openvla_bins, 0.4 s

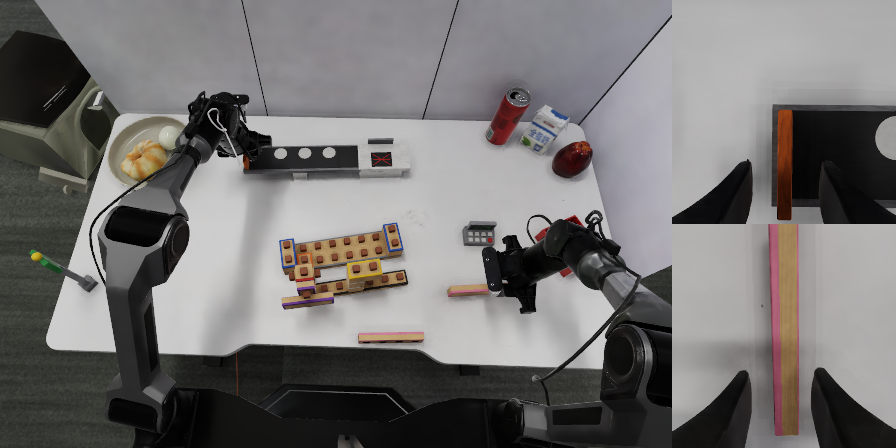R 320 119 821, -16 42 89, -6 -91 41, 29. L -206 -164 929, 0 9 100, 100 -2 0, 34. Camera 859, -1 -42 -91

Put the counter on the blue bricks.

128 128 128 128 128 128 77 128 129 136 128 128 128 84
